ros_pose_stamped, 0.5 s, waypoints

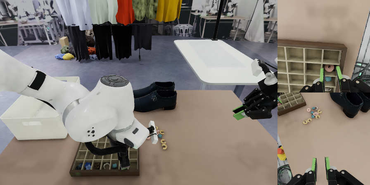R 310 -339 207, 22 53 -82, 92 -38 0, 22. L 232 62 43, 0 0 -100, -97 -24 0, 30. Camera -95 4 577, 82 0 -57, 0 -100 0
right_pose: {position: {x: 0.3096, y: -0.3392, z: 0.2072}, orientation: {x: -0.793, y: -0.529, z: -0.252, w: 0.167}}
right_gripper: {position: 0.0224}
left_pose: {position: {x: 0.2319, y: 0.0622, z: 0.0432}, orientation: {x: 0.789, y: -0.615, z: -0.001, w: 0.002}}
left_gripper: {position: 0.0297}

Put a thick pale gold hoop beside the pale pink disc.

right_pose: {position: {x: 0.3096, y: -0.3397, z: 0.2067}, orientation: {x: -0.794, y: -0.528, z: -0.252, w: 0.167}}
right_gripper: {position: 0.0217}
left_pose: {position: {x: 0.2625, y: 0.0322, z: 0.0626}, orientation: {x: 0.791, y: -0.611, z: -0.004, w: 0.003}}
left_gripper: {position: 0.0322}
